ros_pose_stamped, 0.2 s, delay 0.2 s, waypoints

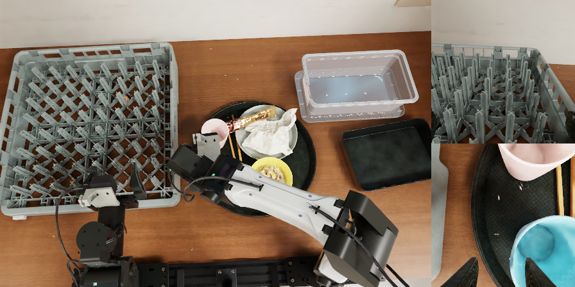R 254 34 110, 43 6 -90, 9 -100 -2, 35. L 244 253 185, 100 3 -7, 3 -100 4, 93. Camera 24 18 881, 37 0 -93, -5 -100 -1
right_pose: {position: {x: 0.2542, y: 0.0342, z: 0.1105}, orientation: {x: -0.974, y: -0.044, z: -0.219, w: 0.019}}
right_gripper: {position: 0.0348}
left_pose: {position: {x: 0.2437, y: 0.2535, z: 0.1848}, orientation: {x: 0.730, y: 0.027, z: 0.683, w: 0.005}}
left_gripper: {position: 0.0926}

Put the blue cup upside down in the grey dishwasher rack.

right_pose: {position: {x: 0.2569, y: 0.0228, z: 0.0735}, orientation: {x: -0.977, y: -0.049, z: -0.206, w: 0.005}}
right_gripper: {position: 0.0344}
left_pose: {position: {x: 0.2437, y: 0.2535, z: 0.1849}, orientation: {x: 0.730, y: 0.027, z: 0.683, w: 0.005}}
